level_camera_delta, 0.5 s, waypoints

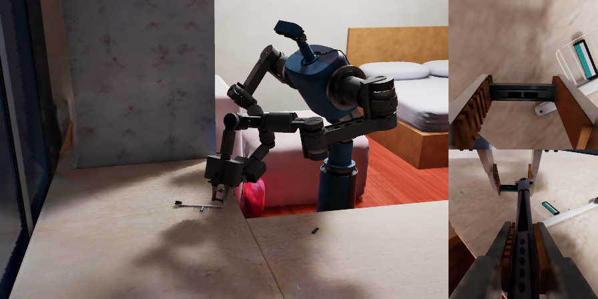R 29 768 1694, -54 32 -78, -82 1 58, 11. L -19 778 1601, -15 96 -23, -83 1 56, 39. Camera 835, 0 34 94, 100 0 0

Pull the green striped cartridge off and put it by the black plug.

R411517598505544494489 L653503405507496496461
